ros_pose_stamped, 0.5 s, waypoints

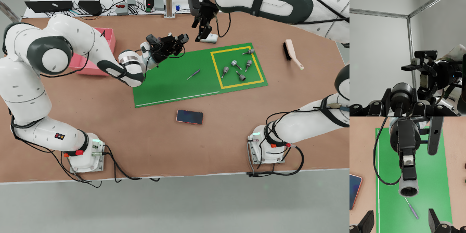R 416 -100 403, -2 29 -96, 99 11 2, 76. L 424 -46 366, 14 -83 54, -9 54 84, 32. Camera -174 26 1018, 31 -2 -95, -4 -100 1
right_pose: {position: {x: 0.4165, y: -0.0997, z: 0.4026}, orientation: {x: -0.658, y: -0.738, z: -0.105, w: 0.104}}
right_gripper: {position: 0.0762}
left_pose: {position: {x: 0.4238, y: -0.0460, z: 0.3656}, orientation: {x: 0.476, y: 0.039, z: 0.073, w: 0.875}}
left_gripper: {position: 0.0323}

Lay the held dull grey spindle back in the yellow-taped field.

right_pose: {position: {x: 0.4277, y: -0.0834, z: 0.3941}, orientation: {x: -0.663, y: -0.748, z: -0.018, w: 0.018}}
right_gripper: {position: 0.0758}
left_pose: {position: {x: 0.4238, y: -0.0458, z: 0.3658}, orientation: {x: 0.476, y: 0.039, z: 0.073, w: 0.875}}
left_gripper: {position: 0.0002}
